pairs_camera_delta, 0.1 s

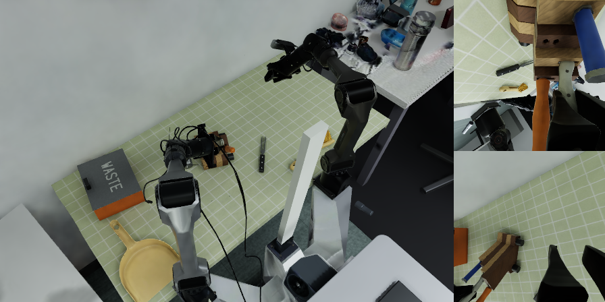R 162 -265 1355, -54 34 77, 81 -3 58, 33. L -26 -25 1255, 56 -13 82, -25 -97 2, 18. Camera 1147, 0 -61 -79

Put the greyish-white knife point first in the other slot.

R: position x=+0 y=+0 z=+0 rotation rx=+0.1 ry=+0.0 rz=-0.1 grip=+1 | L: grip=-14
